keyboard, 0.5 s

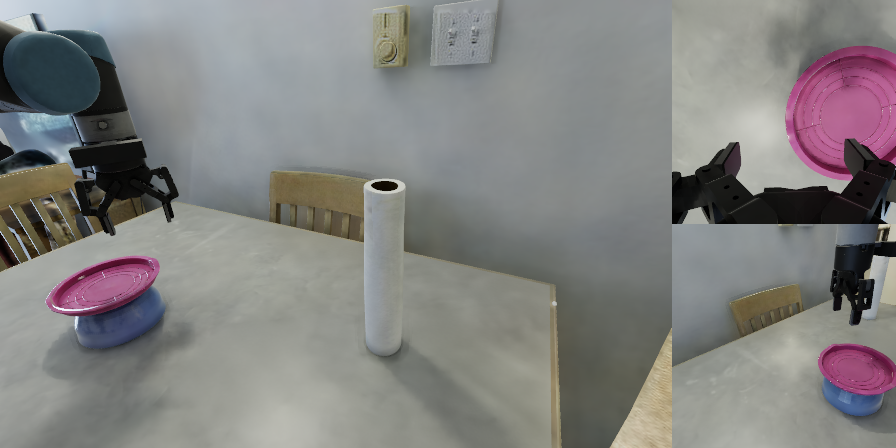R -368 240 538, 0 100 0, -88 0 -48, 85. Camera 425, -2 43 90, 100 6 0

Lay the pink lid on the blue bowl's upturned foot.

esc
